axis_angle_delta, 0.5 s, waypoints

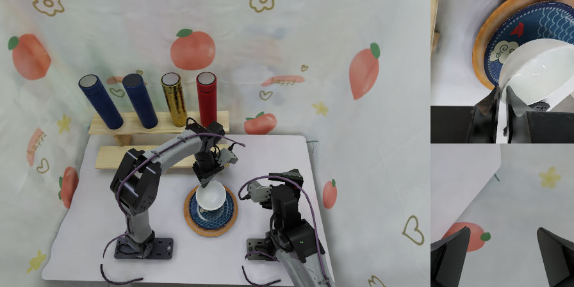R 187 -272 172, 87 -15 -46, 46 -7 89, 86. L 218 23 82, -21 -22 -95, -86 -43 29, 8. Camera -126 -29 927, 52 1 -85, 1 -100 -1

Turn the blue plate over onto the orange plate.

right position: 0.1 0.0 0.2; rotation: 0.50 -0.85 -0.17 0.6; gripper: 8.7
left position: -2.7 0.4 -0.3; rotation: 0.27 0.96 0.04 7.6; gripper: 0.0
